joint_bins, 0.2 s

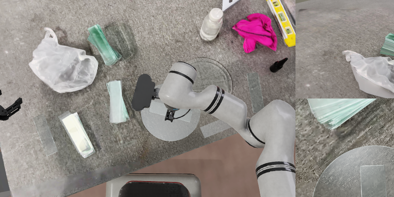R joints 69 106 -115 -75 -121 -102 168, 322 -56 21, 0 -1 -100, 97 -25 0, 27. L joints -1 -100 24 96 110 105 -125, 333 426 137, 75 -28 -60, -36 -93 -2, 62. Camera 157 -1 880, 23 2 -97, 1 -100 -2

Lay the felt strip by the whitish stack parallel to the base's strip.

129 127 129 128 129 127 128 122 128 128 128 128 128 128 128 255
